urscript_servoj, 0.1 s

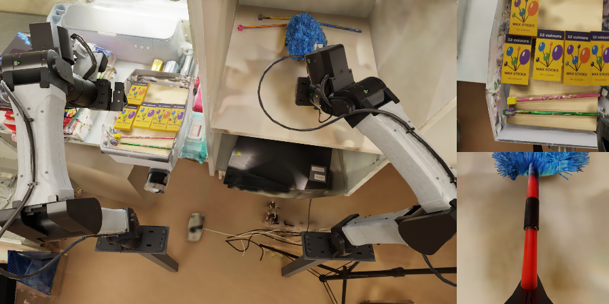R joints 34 78 87 -53 27 22, 340 -177 313, 78 -2 -62, -1 -100 2, 0. L joints 12 76 98 -83 7 11, 274 348 307, 50 -2 -87, -2 -100 1, 98. Camera -161 29 825, 50 0 -87, 3 -100 2
servoj([0.5850, 1.3544, 1.5123, -0.9235, 0.4639, 0.3787]) # right
rq_move(255) # right
servoj([0.2089, 1.3203, 1.7067, -1.4507, 0.1215, 0.1890]) # left
rq_move(0) # left

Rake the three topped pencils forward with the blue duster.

servoj([0.3996, 1.3633, 1.5499, -0.8117, 0.1610, 0.1551]) # right
